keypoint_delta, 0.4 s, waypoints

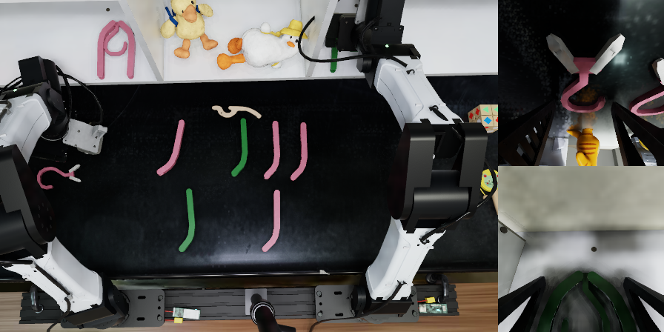R 231 781 508, -2 68 74, 100 1 2, 92. L -408 877 274, -33 94 2, -11 -2 -99, 67. Camera 891, 1 97 24, 100 -1 0

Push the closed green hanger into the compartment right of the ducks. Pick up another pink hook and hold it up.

R499502504496500501505498500 L500500500500500504500500495
